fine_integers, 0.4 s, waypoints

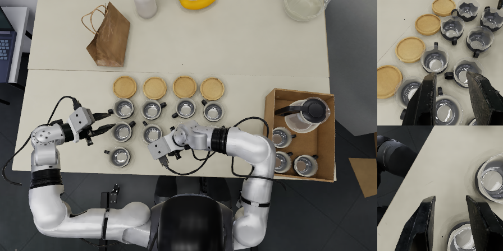R 201 84 115, -23 42 -88, 87 50 1, 25. L 274 248 212, 41 -72 -56, -87 -49 1, 26. Camera 142 1 896, 18 2 -98, 3 -100 -1
20100,8377,11544,-13406,-23304,-3593,2534,27373,24800,21201,20897,-12148,11077,2612

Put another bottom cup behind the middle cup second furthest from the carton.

22943,-7896,14487,-12505,-25568,-2543,2650,27364,24786,21206,20900,-12151,11078,2676
